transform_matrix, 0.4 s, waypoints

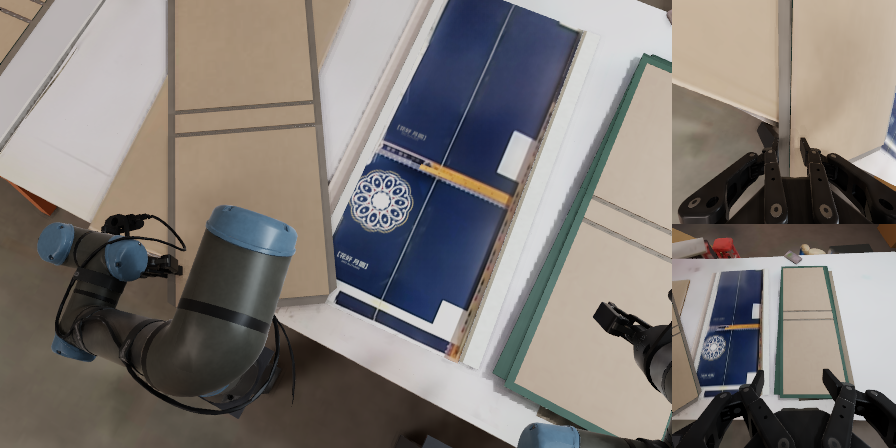R 368 -331 420, 48 1 -88, 1 -100 -1, 87. L 128 481 28, 23 -35 -91, 48 -77 42, 36. Camera 70 28 1266, 26 13 -96, 46 -89 0
right matrix: 0.875 0.008 0.484 0.368 0.003 -1.000 0.011 -0.331 0.484 -0.008 -0.875 0.420; gripper: 0.087
left matrix: 0.847 0.482 0.226 0.128 0.532 -0.769 -0.355 0.481 0.003 0.420 -0.907 0.028; gripper: 0.036

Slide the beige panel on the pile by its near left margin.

left matrix: 0.846 0.482 0.227 0.138 0.533 -0.768 -0.355 0.480 0.004 0.421 -0.907 0.041; gripper: 0.035
